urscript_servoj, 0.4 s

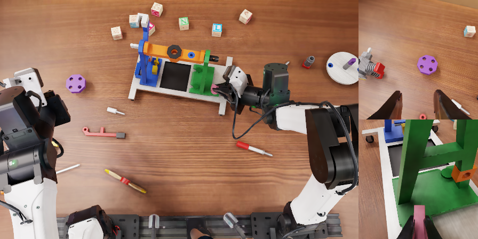R joints 7 111 43 27 -48 -32, 389 -76 58, 42 80 -43, 88 -47 -2, 9. L joints 17 55 50 -33 0 -1, 297 346 241, 75 24 -61, 30 -95 0, 31. Camera 37 35 886, 30 0 -95, -1 -100 -1
servoj([0.1157, 1.9368, 0.7503, 0.4778, -0.8374, -0.5507]) # right
rq_move(232) # right
servoj([0.2932, 0.9635, 0.8716, -0.5768, -0.0078, -0.0153]) # left
rq_move(172) # left

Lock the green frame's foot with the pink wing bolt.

servoj([0.0806, 1.9870, 0.8686, 0.2731, -0.9682, -0.7555]) # right
rq_move(255) # right
rq_move(169) # left
